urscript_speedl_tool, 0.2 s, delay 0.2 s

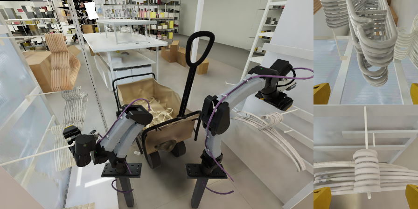R 568 358 558, 69 68 24, 33 -1 -94, 75. L -419 493 484, -63 -2 78, 0 100 2, 81. Camera 1053, 0 55 84, 100 1 0

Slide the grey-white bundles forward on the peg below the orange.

speedl(in_tool([0.000, 0.000, 0.000, 0.00, 0.00, 0.00]), a=5) # right
rq_move(48) # right
speedl(in_tool([0.001, 0.002, -0.007, 0.01, -0.01, 0.05]), a=5) # left
rq_move(30) # left
